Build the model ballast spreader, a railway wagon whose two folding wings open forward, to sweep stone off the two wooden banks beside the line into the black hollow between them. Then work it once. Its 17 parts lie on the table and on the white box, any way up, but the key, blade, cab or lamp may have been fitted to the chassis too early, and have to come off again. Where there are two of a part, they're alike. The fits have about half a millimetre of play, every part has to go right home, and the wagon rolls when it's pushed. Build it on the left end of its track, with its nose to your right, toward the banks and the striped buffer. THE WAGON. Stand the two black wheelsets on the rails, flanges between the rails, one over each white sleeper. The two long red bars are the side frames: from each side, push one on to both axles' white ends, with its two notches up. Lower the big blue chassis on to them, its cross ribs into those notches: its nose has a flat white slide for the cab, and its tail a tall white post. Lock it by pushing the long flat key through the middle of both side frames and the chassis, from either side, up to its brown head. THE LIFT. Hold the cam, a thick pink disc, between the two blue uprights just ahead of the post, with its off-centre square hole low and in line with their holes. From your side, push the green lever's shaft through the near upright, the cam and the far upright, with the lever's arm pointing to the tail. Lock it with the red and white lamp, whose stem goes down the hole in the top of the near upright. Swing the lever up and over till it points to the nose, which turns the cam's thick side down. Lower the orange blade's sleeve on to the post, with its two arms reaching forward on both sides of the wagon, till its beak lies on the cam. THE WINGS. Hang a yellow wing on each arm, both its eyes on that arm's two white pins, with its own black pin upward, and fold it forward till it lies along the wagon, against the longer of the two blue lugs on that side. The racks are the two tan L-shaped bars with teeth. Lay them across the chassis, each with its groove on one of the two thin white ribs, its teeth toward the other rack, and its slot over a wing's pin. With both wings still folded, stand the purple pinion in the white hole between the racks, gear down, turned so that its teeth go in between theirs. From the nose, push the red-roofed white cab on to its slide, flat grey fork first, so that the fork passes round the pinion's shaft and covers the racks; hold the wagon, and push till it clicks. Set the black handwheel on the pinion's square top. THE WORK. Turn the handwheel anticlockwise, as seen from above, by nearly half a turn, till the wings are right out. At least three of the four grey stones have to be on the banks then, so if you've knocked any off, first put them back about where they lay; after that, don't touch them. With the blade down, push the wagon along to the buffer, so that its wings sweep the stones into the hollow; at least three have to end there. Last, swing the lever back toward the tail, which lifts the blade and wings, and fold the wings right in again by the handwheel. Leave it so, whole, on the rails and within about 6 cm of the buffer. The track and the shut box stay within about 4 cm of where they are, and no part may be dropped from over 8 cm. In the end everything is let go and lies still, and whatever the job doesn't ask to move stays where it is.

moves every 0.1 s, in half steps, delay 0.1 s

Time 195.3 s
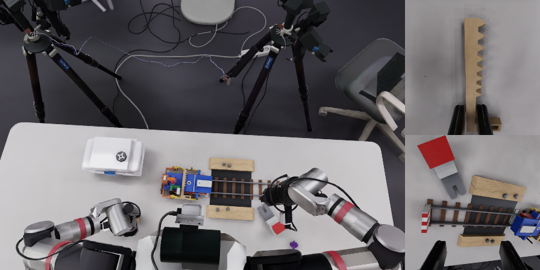C568 R560796299473596502405474483060e610707250 L420840280499600500480500598011e379735253

L500500500500500500491
L502500500500500500491
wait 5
L500490500
L500478500
L494464500
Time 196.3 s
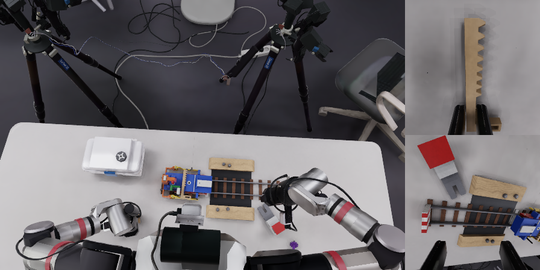C568 R560796299473596502405474483060e610707250 L421839279500600500480500598010e378734253

L494456500
L511438519502488502491
L526424539506478502491
L547414564510468500491
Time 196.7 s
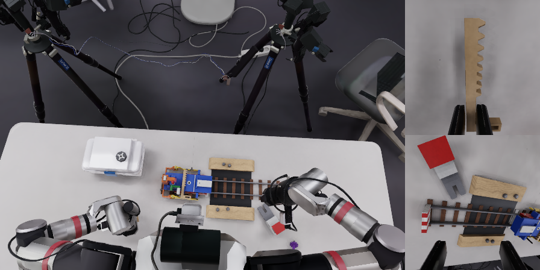C568 R560796299473596502405474483060e610707250 L422829281499600500474499596010e376730255

L558412575510460502491
L574418584510456500491
L580424586510452498491
L588436588508450496491
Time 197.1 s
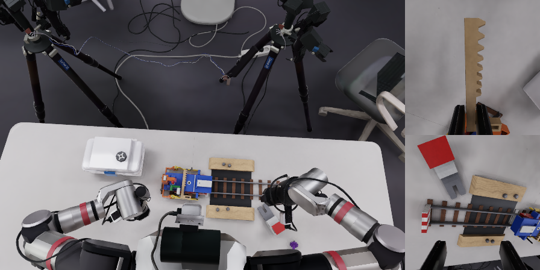C568 R560796299473596502405474483060e610707250 L434812296496600506445493583010e382733263

L592448588506448494491
L598466585504446494491
L604480583502446492491
L610500575498448492491
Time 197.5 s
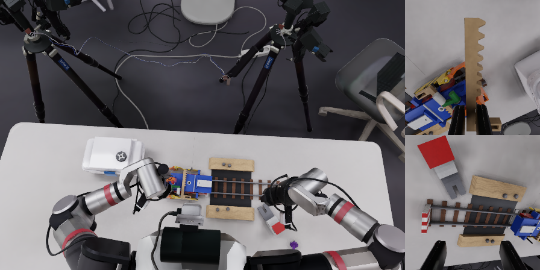C568 R560796299473596502405474483060e610707250 L454803313498600507416494555010e400742276

L610516571496448494491
L605540561492452496491e623500548
L603556555490456497491e626490540
L574568536492470500491
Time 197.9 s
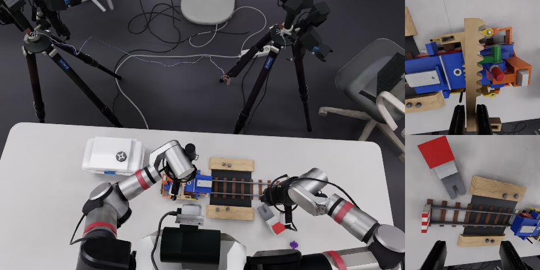C568 R560796299473596502405474483060e610707250 L477808327500600503402500520010e424746285

L551576521494480500491
L520546509496490502491
L504510502
L498498504
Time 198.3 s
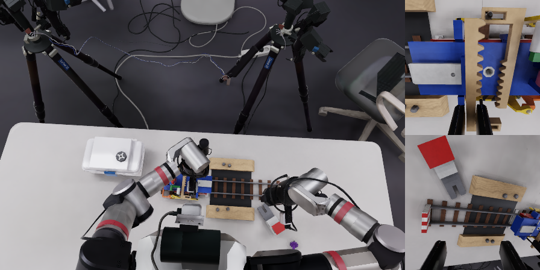C568 R560796299473596502405474483060e610707250 L487820330500600499400500508011e440744288

hold
hold
L500504502
L500510502502500500491
L502512502
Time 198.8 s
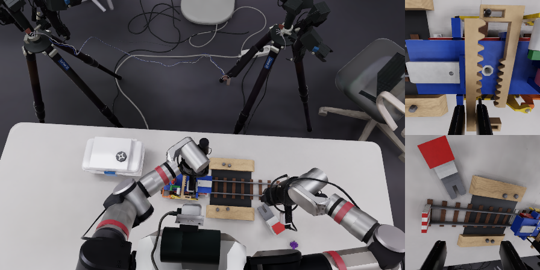C568 R560796299473596502405474483060e610707250 L487820331500600499400500508011e441744288

L502512498
L502510498
L502510498
L500508500
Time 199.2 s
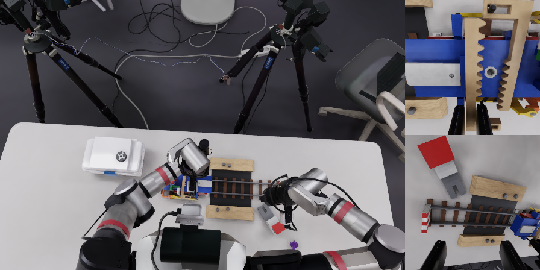C568 R560796299473596502405474483060e610707250 L487822331500600500400500508011e441744288

L500506500
L500504500e494494506
Le492494506
L496500502
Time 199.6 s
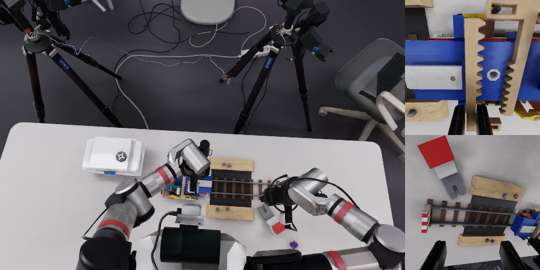C568 R560796299473596502405474483060e610707250 L488823331500600500400500508011e442744288

hold
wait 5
L500506500
L500510500
L502510498
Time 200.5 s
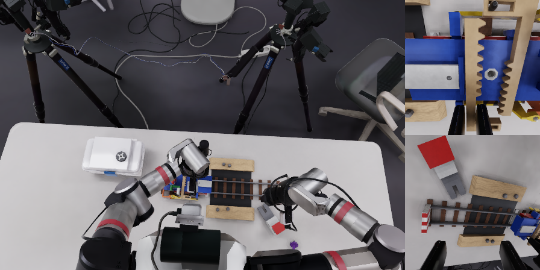C568 R560796299473596502405474483060e610707250 L487824331500600500400500508011e442744288

L504508498
L504506498
L502504498
L502504498
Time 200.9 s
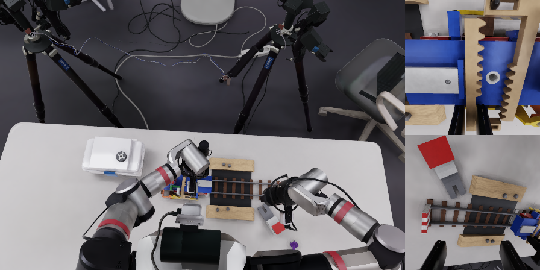C568 R560796299473596502405474483060e610707250 L487825331500600500400500507011e442744288

hold
hold
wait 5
R531516480504510498500 L502500500500500498514
R562532459508518494500 L500500500500500498511
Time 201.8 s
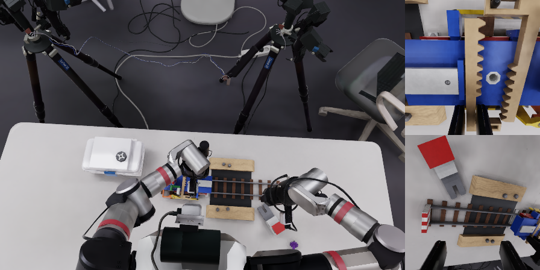C568 R562797298473596504405474484060e611706248 L487826331500600500400500508011e442744288

R572544422513534487486 L500490500500500500508
R567548401521544483486 L500476502
R552546375523550485479 L498464502
R541544368533558486486e486532331 L498454504
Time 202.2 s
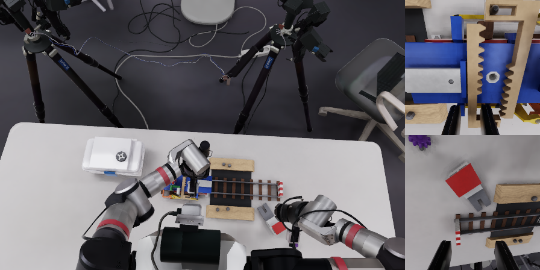C568 R575805285486597520401484506045e612699236 L487823330500600500400500508020e440744288

R534544346544568490484e423578209 L482436495498496492500
R541542328550578492491e309600117 L463418486493492486500
R569540316549582488495e219578134 L437408479491490482500
R596544305545582482500e192542217 L425402474489488479500
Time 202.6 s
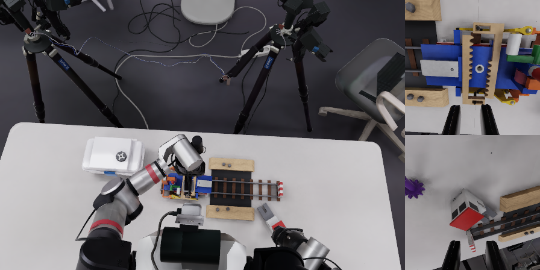C568 R573813267492590543407478528027e601711203 L482808328506600496400507505020e429744288

R595562347531566482500e254548336 L411408472493486480500
R571578404519546485500e341564438 L405416473497484482500
R527548473506520496500 L394426469501486486500
R505508512 L388436470505488488500
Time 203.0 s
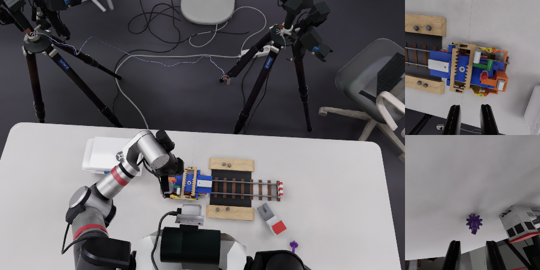C568 R587825246516580558420477555027e565722174 L464790321521597492402521494020e406742281

L382450464508492494500
L378462462510494500500e386442422
L376480458512498505500e391430411
L372494454514504509500
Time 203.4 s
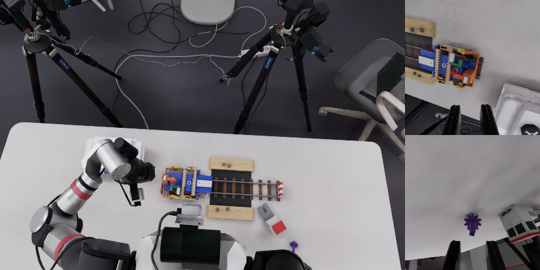C568 R587826247516580558420476555027e565724174 L440781314525597499404525490020e385735266

L379514446513512513500
L381530444511516519500
L405550451509518518500
L428560460505518516500
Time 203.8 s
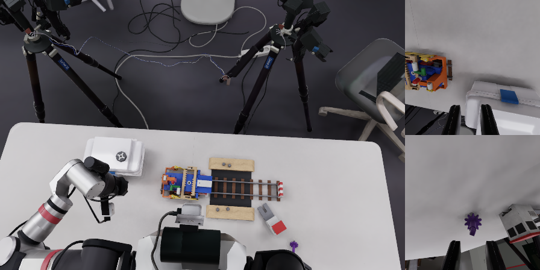C568 R587826247517580558420476555027e565723174 L416785304516599506401516502021e372724246

L463538476502510508500e493484472
L490510493e496488494
hold
hold
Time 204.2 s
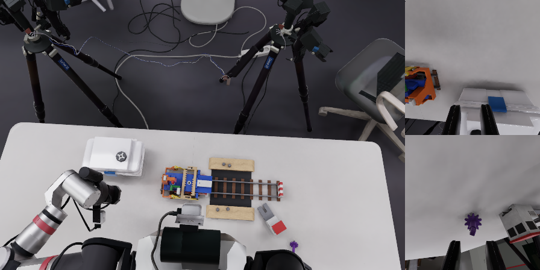C568 R587826247517580558420476555027e565724175 L409791300511599507401511509021e370722239

hold
R507514514502500500500
R513530527504498502500
R512536535
R506538532
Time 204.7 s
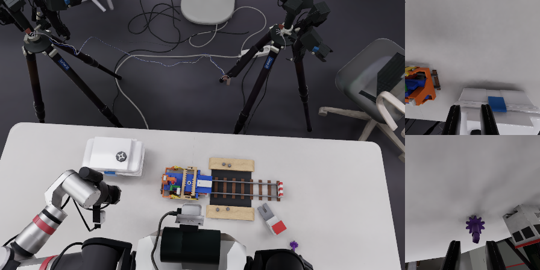C568 R589830250516579559420476554027e567727177 L409791300511599507401511509021e370722239

R501532528
R501526522
R499516512
R496508508
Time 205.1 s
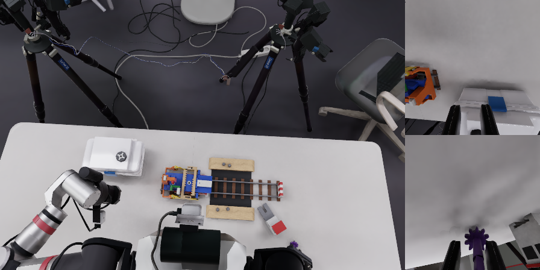C568 R591836254516579559419476554027e569733182 L409791300511599507401511509021e370721239

R494504504500500500473
R494502502500500500473
R496502502500500500487
R498500502502500502491
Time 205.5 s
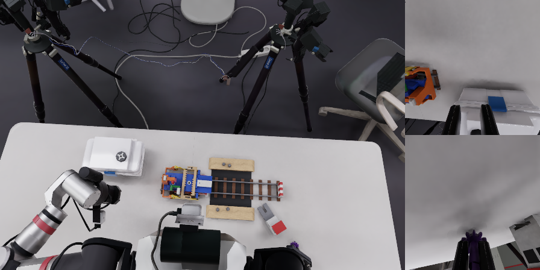C568 R591836255516579559419476554010e569734182 L409791300511599507401511509021e370721239

R498500502502500502491
R498502500500500500491e492504498
hold
hold
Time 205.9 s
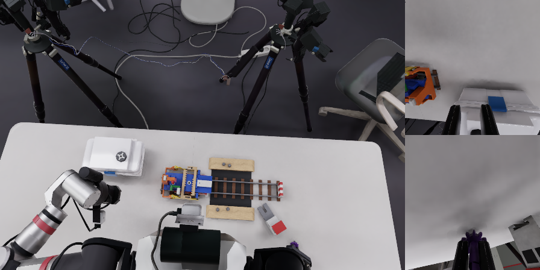C568 R590836255516579560419476553010e568734182 L409791300511599507401511509021e370721239

hold
hold
hold
hold
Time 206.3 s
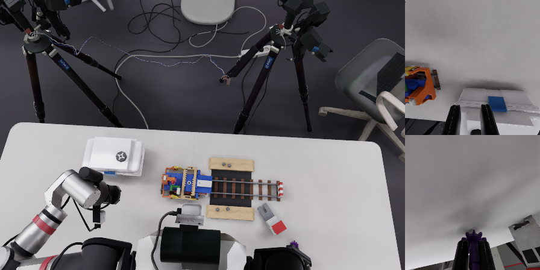C568 R590836255516579560419475554010e568734182 L409791300511599508401511509021e370721239

hold
hold
R500490500
R500478500
